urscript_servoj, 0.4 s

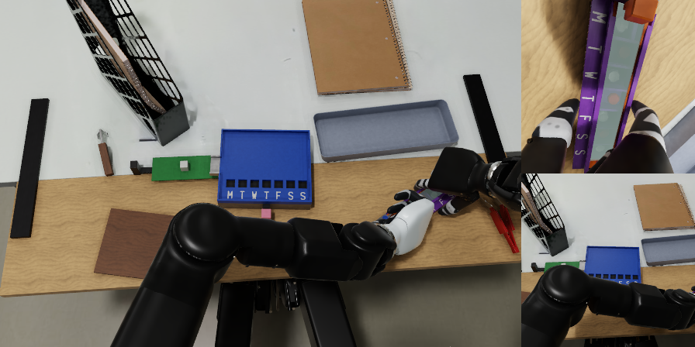R joints -84 -51 128 18 -7 -9 -9, 480 -275 10, 11 11 -99, 70 70 16, 53, tips 10 32 210, 15 100 204, -3 54 137, -25 64 135, -47 75 135. L joints -79 -4 -94 20 67 -3 -27, 423 -186 39, 42 4 -91, 9 -100 0, 9, tips 9 63 194, 17 125 183, 25 88 133, 47 95 126, 69 106 120. Camera 119 51 891, 42 0 -91, -1 -100 0
servoj([-1.4678, -0.8820, 2.2340, 0.3195, -0.1209, -0.1519, -0.1490]) # right
rq_move(115) # right
set_thumb([0.010, 0.032, 0.210]) # right
set_index([0.015, 0.100, 0.204]) # right
set_middle([-0.003, 0.054, 0.137]) # right
set_ring([-0.025, 0.064, 0.135]) # right
set_little([-0.047, 0.075, 0.135]) # right
servoj([-1.3865, -0.0651, -1.6436, 0.3488, 1.1775, -0.0495, -0.4761]) # left
rq_move(232) # left
set_thumb([0.009, 0.063, 0.194]) # left
set_index([0.017, 0.125, 0.183]) # left
set_middle([0.025, 0.088, 0.133]) # left
set_ring([0.047, 0.095, 0.126]) # left
set_little([0.069, 0.106, 0.120]) # left

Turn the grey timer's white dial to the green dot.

servoj([-1.4648, -0.8862, 2.2309, 0.3278, -0.1273, -0.1614, -0.1649]) # right
rq_move(105) # right
set_thumb([0.010, 0.033, 0.210]) # right
set_index([0.015, 0.099, 0.204]) # right
servoj([-1.3852, -0.0674, -1.6397, 0.3485, 1.1624, -0.0512, -0.4724]) # left
rq_move(255) # left
set_thumb([0.009, 0.062, 0.194]) # left
